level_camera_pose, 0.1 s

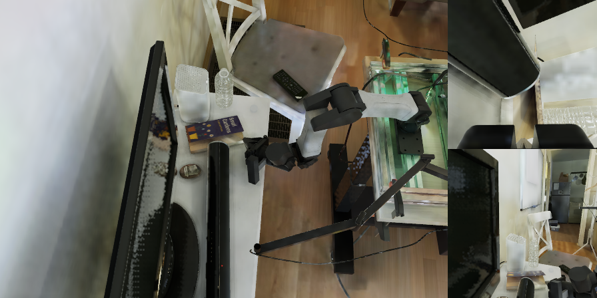R 70 1273 689, -81 33 48, -9 -88 46, 0. Camera 1321, 0 89 46, 100 1 0
R517818422419533548491412546000

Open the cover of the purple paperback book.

R513818425419531550495412547000
